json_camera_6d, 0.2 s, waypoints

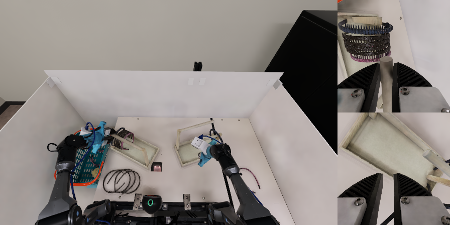R 195 233 811, -10 30 95, 58 -76 30, 15. L -315 125 776, 31 -3 95, 32 -94 -13, 17. Camera 923, 1 -64 -77
{"right": {"position": [0.195, 0.233, 0.811], "rotation": [-0.809, -0.580, 0.096, 0.580, -0.759, 0.296], "gripper": 0.015}, "left": {"position": [-0.315, 0.125, 0.776], "rotation": [-0.895, -0.346, 0.282, 0.321, -0.938, -0.130], "gripper": 0.017}}

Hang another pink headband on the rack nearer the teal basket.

{"right": {"position": [0.220, 0.251, 0.817], "rotation": [-0.812, -0.563, 0.156, 0.579, -0.740, 0.344], "gripper": 0.016}, "left": {"position": [-0.314, 0.125, 0.776], "rotation": [-0.895, -0.344, 0.283, 0.320, -0.938, -0.130], "gripper": 0.000}}
